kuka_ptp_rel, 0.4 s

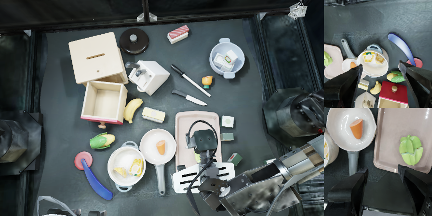R joints 27 9 15 -20 64 124, -125 -93 111, 25 16 -95, 6 -99 -15, 46. L joints -40 -5 17 10 66 51, -203 161 188, 0 -26 -97, 8 96 -26, 60. Camera -97 -12 714, 24 -3 -97, -9 -100 1

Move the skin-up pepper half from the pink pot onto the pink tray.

R: PTP_REL {A1 -8.22, A2 2.48, A3 -3.41, A4 11.50, A5 -7.74, A6 -2.35}
R: GRIP(45.7)
L: GRIP(59.8)
